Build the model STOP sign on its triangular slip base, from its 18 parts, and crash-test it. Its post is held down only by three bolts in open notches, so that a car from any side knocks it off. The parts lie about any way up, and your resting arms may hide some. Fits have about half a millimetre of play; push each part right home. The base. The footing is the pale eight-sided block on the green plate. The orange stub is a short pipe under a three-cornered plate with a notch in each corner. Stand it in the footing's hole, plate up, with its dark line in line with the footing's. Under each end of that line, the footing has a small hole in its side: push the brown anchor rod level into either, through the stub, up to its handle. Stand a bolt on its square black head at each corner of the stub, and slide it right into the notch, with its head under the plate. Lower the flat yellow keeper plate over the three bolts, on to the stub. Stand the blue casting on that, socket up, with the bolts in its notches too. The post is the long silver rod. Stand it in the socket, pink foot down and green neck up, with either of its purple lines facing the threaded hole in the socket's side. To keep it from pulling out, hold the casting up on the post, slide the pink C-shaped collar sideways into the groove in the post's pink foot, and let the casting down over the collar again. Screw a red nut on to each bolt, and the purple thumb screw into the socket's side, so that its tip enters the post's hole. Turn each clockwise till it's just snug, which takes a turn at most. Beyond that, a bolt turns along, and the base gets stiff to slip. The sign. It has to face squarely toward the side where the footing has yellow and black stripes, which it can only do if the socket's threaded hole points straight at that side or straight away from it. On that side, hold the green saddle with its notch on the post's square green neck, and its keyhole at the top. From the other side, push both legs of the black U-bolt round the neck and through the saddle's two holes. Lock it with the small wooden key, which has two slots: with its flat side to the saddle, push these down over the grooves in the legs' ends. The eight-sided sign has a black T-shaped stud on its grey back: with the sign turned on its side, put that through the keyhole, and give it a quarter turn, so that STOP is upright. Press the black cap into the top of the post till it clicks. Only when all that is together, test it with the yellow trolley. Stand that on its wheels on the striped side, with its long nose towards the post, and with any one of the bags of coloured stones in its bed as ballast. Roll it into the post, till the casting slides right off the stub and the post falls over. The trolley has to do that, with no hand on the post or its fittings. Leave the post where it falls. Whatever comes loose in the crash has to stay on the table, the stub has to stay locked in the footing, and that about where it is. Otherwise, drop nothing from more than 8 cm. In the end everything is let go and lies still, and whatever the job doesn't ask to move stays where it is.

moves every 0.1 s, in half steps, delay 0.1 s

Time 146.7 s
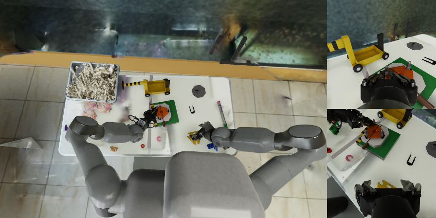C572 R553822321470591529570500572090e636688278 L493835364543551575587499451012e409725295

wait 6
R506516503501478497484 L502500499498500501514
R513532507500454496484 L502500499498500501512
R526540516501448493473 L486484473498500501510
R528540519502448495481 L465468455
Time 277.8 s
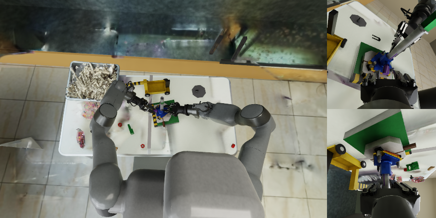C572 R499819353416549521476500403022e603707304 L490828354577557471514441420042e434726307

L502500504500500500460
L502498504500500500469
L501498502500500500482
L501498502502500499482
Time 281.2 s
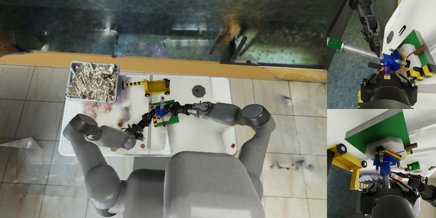C572 R499819354416549522475501403022e603707304 L490827355554532578507590458018e410723297

R500502496 L501500506547500507490
R500502496 L499498507547500507490
R500502496 L500496509548500509490
R500502496 L498496510548500509490
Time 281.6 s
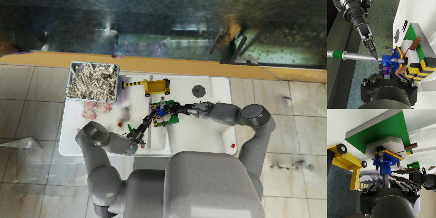C572 R499819354416549522475501403022e603707304 L491827354554508584502599489017e418737292

R500502496 L499494512548500509490e549576447
R500502496 L497494513530498505490e527548461
R500502496 L496494513512496501487
R500502496 L497492515504498500489
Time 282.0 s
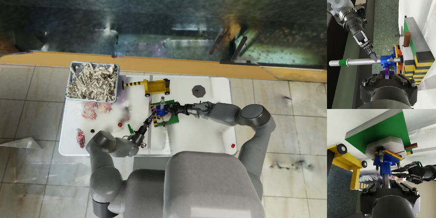C572 R499819354416549522475501403022e603707304 L491827353554491583498599512012e425748284

R499502494 L496492513503498501489
R499502494 L496492513502498499489
R499502494 L496492513
R499502494 L496492513
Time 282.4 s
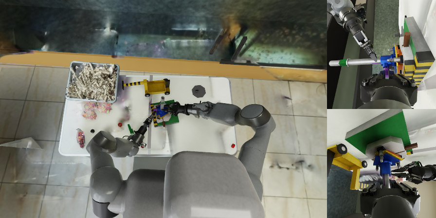C572 R499819354416549522475501403022e603707304 L491827353554491583498599512011e426749284

R499502494 L496492513
R499502494 L494492510503498501520
R499502494 L492492506503498501520
R499502494 L490492503503498501530
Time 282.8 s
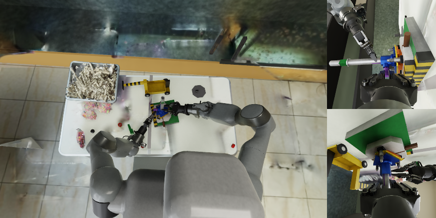C572 R499819354416549522475501403022e603707304 L491827354554490584498599513019e425749284

Re512514489 L491498496500500500518e480506479
R502500504e515516485 L492504484500500500510e475510470
R503500505 L481508481
R504500503 L485508476488500499500
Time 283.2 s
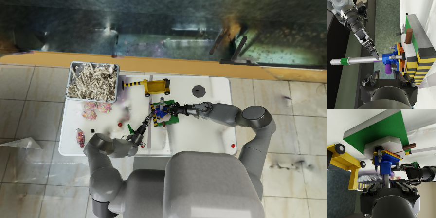C572 R498819353416549521476501403022e604708303 L489826353554489584498599514042e421748281

R504500503 L487504475479500498500
R504500503 L494494483459500494500e420440507
R502500504500504500490e514512488 L505492488441500490500e411416515
R501502502500506500490e518512486 L505478497436498486500
